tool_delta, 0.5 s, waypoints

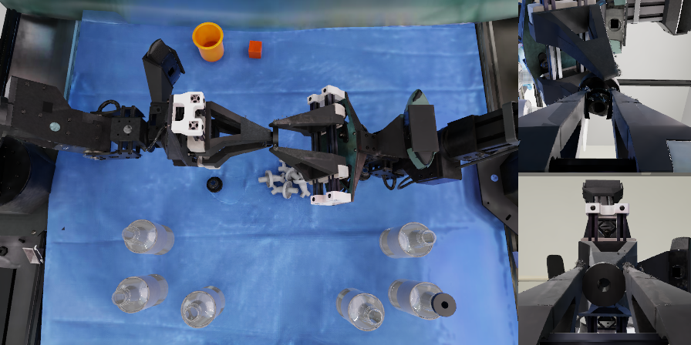R 11 422 148, -83 -55 0, 0 0 100, 26. L -12 427 149, 100 1 -1, 1 -100 0, 13. Camera 680, -3 97 24, 100 4 0

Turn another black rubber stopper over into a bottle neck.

R494500499500498500474 L500501500499500499525
